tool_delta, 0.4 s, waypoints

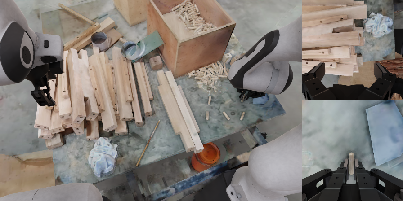R 396 859 503, -1 100 0, 88 0 -47, 8. L -297 567 356, -1 100 2, 18 2 -98, 85. Camera 882, -1 87 49, 100 1 0

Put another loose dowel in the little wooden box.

R509496475500500504492
